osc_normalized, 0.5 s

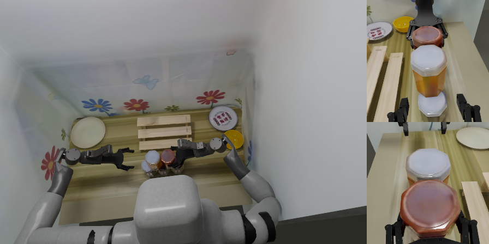R 348 34 190, -1 91 -41, 100 1 1, 70. L 347 213 228, 1 -91 -42, -100 -1 0, 72. Camera -5 -27 1267, 45 -2 -89, -8 -100 -2

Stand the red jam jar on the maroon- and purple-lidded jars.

[0.005, -0.023, 0.015, 0.002, 0.006, 0.002, -1.00, 0.000, 0.000, 0.000, 0.000, 0.000, 0.000, -1.00]
